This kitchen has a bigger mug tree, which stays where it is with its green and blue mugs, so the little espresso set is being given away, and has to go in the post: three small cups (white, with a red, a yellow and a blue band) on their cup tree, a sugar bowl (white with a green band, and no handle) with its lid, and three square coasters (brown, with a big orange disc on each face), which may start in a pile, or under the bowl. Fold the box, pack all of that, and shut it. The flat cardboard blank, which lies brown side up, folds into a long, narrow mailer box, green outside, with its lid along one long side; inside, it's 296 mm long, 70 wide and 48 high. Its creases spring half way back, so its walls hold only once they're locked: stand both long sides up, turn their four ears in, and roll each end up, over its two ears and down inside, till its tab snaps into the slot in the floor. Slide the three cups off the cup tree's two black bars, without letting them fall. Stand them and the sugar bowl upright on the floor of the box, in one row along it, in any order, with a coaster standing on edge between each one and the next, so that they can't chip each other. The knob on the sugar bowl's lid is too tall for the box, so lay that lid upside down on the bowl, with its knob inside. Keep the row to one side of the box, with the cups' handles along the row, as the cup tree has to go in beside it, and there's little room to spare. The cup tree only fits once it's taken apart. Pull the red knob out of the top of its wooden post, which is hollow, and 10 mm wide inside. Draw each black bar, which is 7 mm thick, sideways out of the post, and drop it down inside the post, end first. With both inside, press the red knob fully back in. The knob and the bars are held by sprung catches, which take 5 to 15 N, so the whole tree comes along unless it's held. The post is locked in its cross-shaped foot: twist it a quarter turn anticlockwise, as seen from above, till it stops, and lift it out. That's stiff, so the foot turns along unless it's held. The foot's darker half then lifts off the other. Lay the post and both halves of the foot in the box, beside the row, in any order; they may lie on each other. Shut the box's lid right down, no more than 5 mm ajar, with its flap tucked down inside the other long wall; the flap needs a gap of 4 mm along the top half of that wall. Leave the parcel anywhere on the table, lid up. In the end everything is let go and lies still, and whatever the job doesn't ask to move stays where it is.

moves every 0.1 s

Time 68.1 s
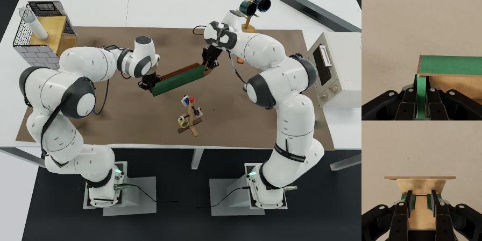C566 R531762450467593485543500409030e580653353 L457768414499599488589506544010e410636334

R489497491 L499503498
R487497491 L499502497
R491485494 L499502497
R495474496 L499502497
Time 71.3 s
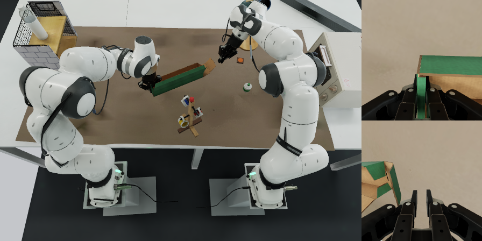C566 R554759459455584470581553525017e595662367 L457768414499599488589507544010e410636334

R498504507500493507500 L499502498
R497502506499495506500 L499502498
R496501506499496505500 L499502498
R496500506500496505500 L499502498
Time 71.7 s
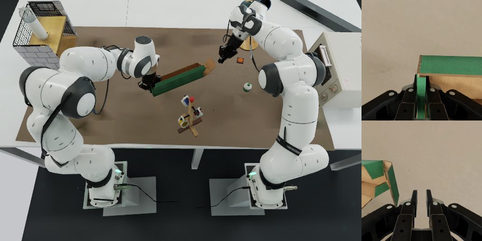C566 R555760459454583469580554527017e596663368 L457768414499599488589507544010e410636334

R496500506500496505500 L499502498
R497500506500497504500 L499502498
R498500507500498503500 L499502498
R498498506 L499502498
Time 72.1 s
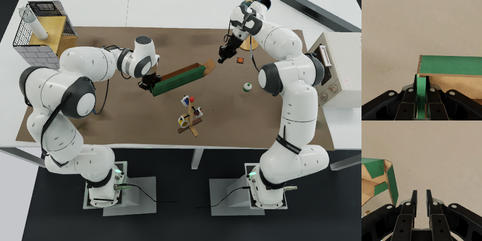C566 R555760460453582467577556529017e597665370 L457768414499599488589507544010e410636334

R497497504 L499502498
R497497501 L499502498
R497497499 L499502498
R498498498 L499502498
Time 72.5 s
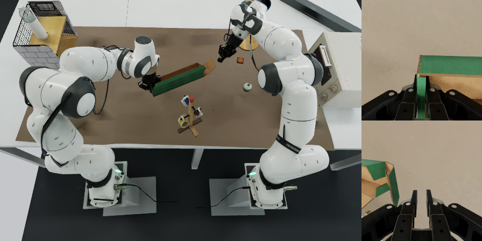C566 R554760461452582467577557530017e597667370 L457768414499599488589507544010e410636334

R499499498 L499502498
R500499498 L499502498
R500499498 L499502498
R500499498 L499502498
R501500498 L499501498
R501500498 L499501498
R501500498 L499501498
R501500498 L499501498
R501500498 L499501498
R500500498 L499501498
R500500498 L499501498
R501500498 L499501498
R501499498 L499501498
R501499498 L499501498
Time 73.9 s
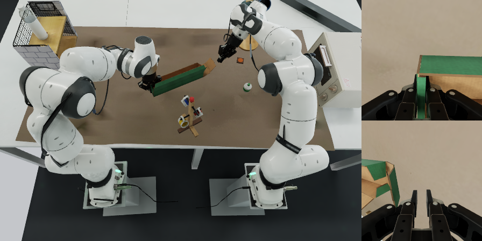C566 R554760461452581467577557530017e597667370 L457768414499599488589507544010e410636334

L499501498
L499501498
L498501498
L498501498
